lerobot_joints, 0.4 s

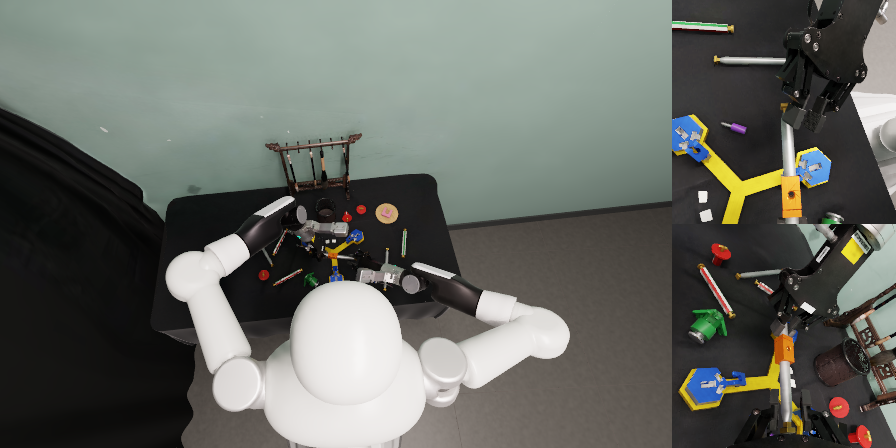R joints 66 70 -99 -121 27 3 0, 391 -58 157, 50 76 -42, 81 -23 54, 20. L joints -96 27 112 -76 -46 25 -63, 427 43 135, -19 -37 -91, -97 20 13, 12. Camera 0 -2 1267, 44 0 -90, -5 -100 -2
{"right_j1.pos": 66.2, "right_j2.pos": 69.8, "right_j3.pos": -98.9, "right_j4.pos": -120.7, "right_j5.pos": 26.8, "right_j6.pos": 3.4, "right_j7.pos": 0.4, "right_grip.pos": 29, "left_j1.pos": -96.5, "left_j2.pos": 26.8, "left_j3.pos": 112.5, "left_j4.pos": -75.9, "left_j5.pos": -46.5, "left_j6.pos": 24.5, "left_j7.pos": -63.0, "left_grip.pos": 17}

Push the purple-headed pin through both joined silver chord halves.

{"right_j1.pos": 67.5, "right_j2.pos": 74.9, "right_j3.pos": -97.1, "right_j4.pos": -121.3, "right_j5.pos": 35.8, "right_j6.pos": 5.9, "right_j7.pos": 3.5, "right_grip.pos": 29, "left_j1.pos": -95.0, "left_j2.pos": 24.1, "left_j3.pos": 114.7, "left_j4.pos": -69.9, "left_j5.pos": -48.6, "left_j6.pos": 22.6, "left_j7.pos": -60.0, "left_grip.pos": 0}
